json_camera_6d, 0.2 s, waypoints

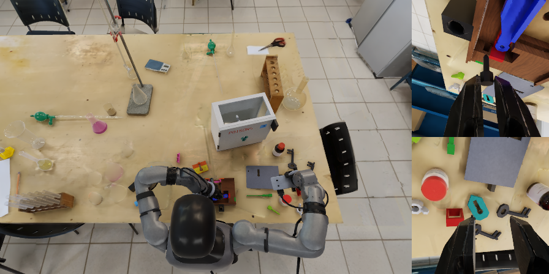R 333 172 870, 4 20 98, -20 -96 20, 31. L 65 252 919, 58 44 68, -20 -73 65, 11. Camera 1024, -1 -44 -90
{"right": {"position": [0.333, 0.172, 0.870], "rotation": [-0.979, 0.203, -0.001, -0.199, -0.959, 0.203], "gripper": 0.031}, "left": {"position": [0.065, 0.252, 0.919], "rotation": [-0.786, 0.518, 0.337, -0.205, -0.733, 0.649], "gripper": 0.011}}

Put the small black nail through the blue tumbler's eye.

{"right": {"position": [0.333, 0.173, 0.869], "rotation": [-0.979, 0.203, -0.001, -0.199, -0.958, 0.204], "gripper": 0.031}, "left": {"position": [0.084, 0.244, 0.925], "rotation": [-0.848, 0.292, 0.442, -0.056, -0.879, 0.474], "gripper": 0.000}}
